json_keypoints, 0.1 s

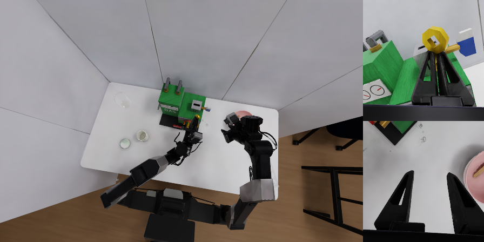R 436 -213 221, 43 32 -84, 61 -79 0, 38. L 472 -54 209, 97 -17 19, -8 -92 -38, 7. Camera 235 -16 952, 27 4 -96, 16 -99 0
{"right": {"points": [384.3, -252.2, 322.2, 418.2, -190.1, 221.0, 453.6, -236.3, 221.3]}, "left": {"points": [355.5, -34.0, 186.6, 470.5, -66.3, 204.4, 472.7, -41.7, 214.4]}}

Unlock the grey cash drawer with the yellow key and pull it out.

{"right": {"points": [384.4, -251.9, 322.3, 418.6, -190.1, 221.1, 453.6, -236.0, 221.4]}, "left": {"points": [352.9, -62.8, 177.0, 463.8, -102.8, 201.3, 466.6, -84.9, 209.7]}}
